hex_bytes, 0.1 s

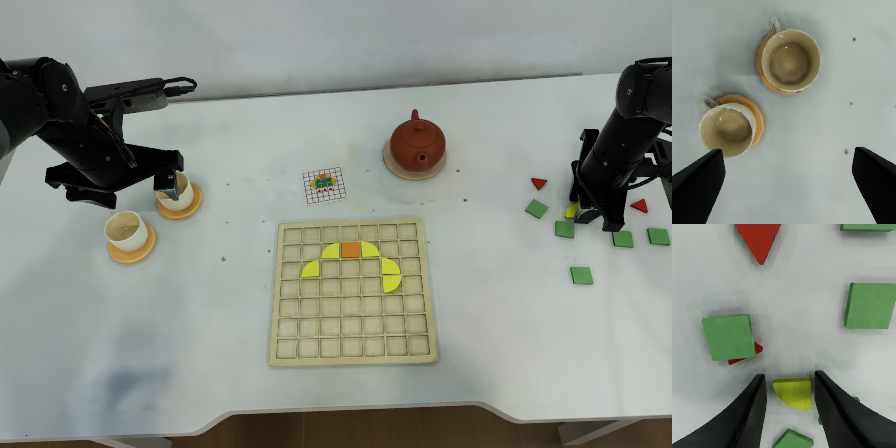R 326 617 405, -2 100 -1, -9 -1 -100, 33. L -301 510 383, 1 98 17, 100 -3 9, 83. Camera 630, -6 84 53, 100 7 0

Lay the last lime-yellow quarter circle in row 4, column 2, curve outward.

7FF8077E0800800800E01800800800800800800296
